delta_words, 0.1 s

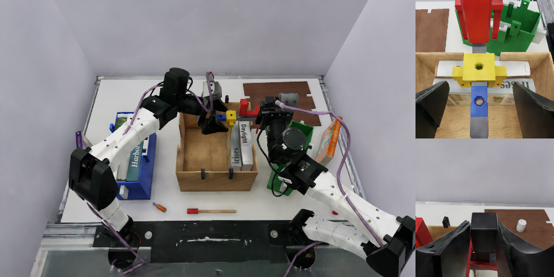R 183 585 474, -2 -13 99, 100 -1 2, 26. L 56 661 472, 97 26 0, 0 -2 -100, 79. Camera 944, 0 86 51, 100 0 0

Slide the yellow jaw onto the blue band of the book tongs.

R right 0 close 26 L right 10 up 1 away 3 tipaway 1 ccw 1 open 1
